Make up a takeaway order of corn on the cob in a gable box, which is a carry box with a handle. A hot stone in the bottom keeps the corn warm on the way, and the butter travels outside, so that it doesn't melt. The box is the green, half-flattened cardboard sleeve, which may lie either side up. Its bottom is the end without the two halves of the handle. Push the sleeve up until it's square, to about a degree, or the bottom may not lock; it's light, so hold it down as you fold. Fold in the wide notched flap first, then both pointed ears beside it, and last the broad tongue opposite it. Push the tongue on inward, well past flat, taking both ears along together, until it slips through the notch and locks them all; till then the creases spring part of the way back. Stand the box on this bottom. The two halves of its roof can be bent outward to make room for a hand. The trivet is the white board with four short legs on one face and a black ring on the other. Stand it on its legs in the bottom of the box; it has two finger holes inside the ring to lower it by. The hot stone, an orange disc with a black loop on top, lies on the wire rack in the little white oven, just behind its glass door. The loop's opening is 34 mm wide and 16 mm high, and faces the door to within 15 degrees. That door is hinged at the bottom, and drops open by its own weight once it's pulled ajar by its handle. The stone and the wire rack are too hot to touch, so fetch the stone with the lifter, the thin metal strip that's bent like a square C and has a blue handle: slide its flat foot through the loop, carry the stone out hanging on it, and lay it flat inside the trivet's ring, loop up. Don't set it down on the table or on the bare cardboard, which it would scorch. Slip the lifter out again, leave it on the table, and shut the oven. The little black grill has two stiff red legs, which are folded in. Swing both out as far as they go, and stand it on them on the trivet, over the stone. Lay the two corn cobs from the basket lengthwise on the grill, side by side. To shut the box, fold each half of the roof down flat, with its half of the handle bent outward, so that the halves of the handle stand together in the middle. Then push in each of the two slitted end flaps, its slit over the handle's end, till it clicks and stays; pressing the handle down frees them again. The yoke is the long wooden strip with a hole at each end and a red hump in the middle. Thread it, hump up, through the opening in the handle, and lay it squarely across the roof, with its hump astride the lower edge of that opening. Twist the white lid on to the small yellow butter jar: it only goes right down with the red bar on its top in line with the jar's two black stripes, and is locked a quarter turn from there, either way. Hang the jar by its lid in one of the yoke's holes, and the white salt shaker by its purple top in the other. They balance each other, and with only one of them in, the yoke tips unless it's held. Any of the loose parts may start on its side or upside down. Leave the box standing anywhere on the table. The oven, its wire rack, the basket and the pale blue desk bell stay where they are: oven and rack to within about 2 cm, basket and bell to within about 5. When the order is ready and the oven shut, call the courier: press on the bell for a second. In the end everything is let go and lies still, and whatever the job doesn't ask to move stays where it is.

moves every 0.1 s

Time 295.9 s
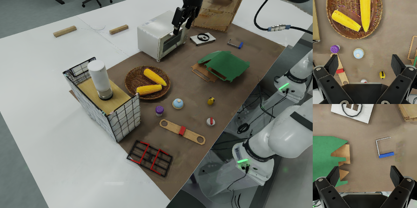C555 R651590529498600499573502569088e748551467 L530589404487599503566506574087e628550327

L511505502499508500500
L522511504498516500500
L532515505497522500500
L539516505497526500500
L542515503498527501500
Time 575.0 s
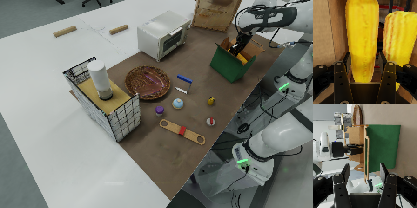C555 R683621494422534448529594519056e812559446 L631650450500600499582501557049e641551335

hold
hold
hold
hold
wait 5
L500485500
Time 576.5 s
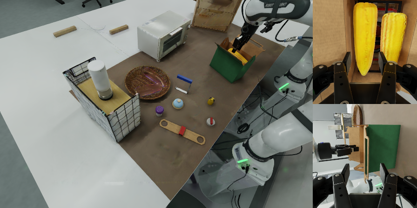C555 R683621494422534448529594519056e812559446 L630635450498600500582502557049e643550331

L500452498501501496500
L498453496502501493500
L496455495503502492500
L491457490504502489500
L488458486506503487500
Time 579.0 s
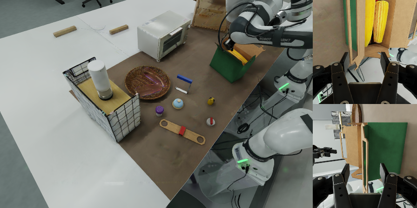C555 R669629484422534448529594518056e805555452 L612615427547583530568444548055e647548308

R489509498e484493502 L507509510503501500500
R492508499 L506507509503501500500
R494507501 L504504508503501500500
R496505504 L503503507503501499500
R497504505 L503502507503501499500
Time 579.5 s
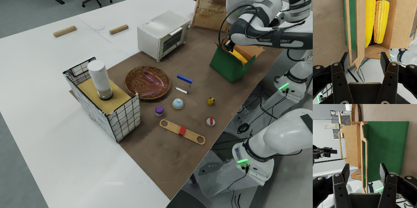C555 R668630482422534447529594518056e803554452 L613616428547583530568444548055e647548308

R497504505 L503502507503501499500
R497504505 L502502507503501500500
R497504505 L502502507503501500500
R497504505 L502502507503501500500
R497504505 L502502507503501500500
R498504505 L502502507503501500500
R499503504 L503502506
R499501503 L502501504
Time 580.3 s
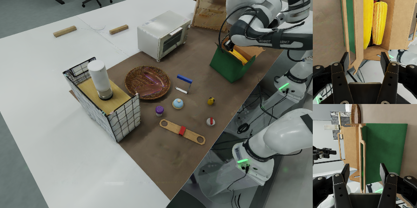C555 R667631483422534448529594519056e802553452 L614617429547583531569443546055e647548308

R499499502 L501501503
R499498502
R499498502
hold
hold
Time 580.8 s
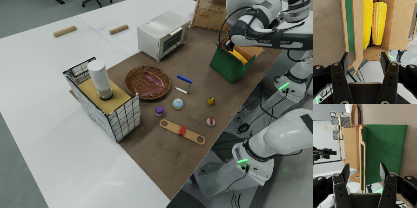C555 R667631484421534449529594519056e801553452 L614617429547582531569443546055e647548308

hold
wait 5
L495506498504500493500
L491511495508500487500
L486516491511499482500
L482518487512499480500
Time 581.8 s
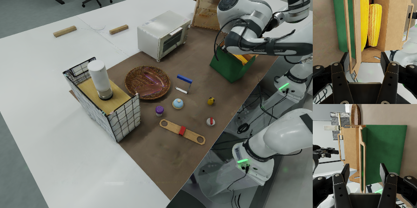C555 R667631484421535449529594519056e801553452 L612620430556573539561432541055e645548309

L488512488508500485500
R496501496 L493510490508501487500
R492503493 L497507493507502488500
R490504492 L499506494507502489500
R490506492 L501506496504501492500
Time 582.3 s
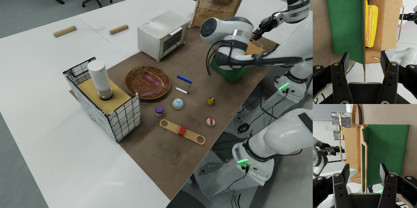C555 R665631482421534448528594518056e800553452 L609625428566560546550420533055e641548311

R490506493 L504504497502501495500
R490506495 L507502499501502497500
R490505496 L508501500
R490505497 L509502501
R492505498 L509502501
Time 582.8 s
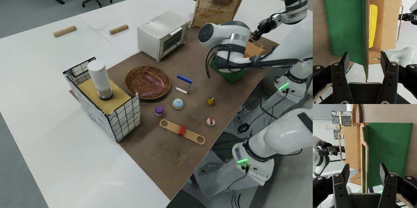C555 R663632480422533447528594518056e798552453 L610627428567557546548418532055e640548313

R494504499 L507501500
R495503500 L504500499
R496503501 L503499499
R497502501 L502499499
R497503501501500499460 L502499499500500499460
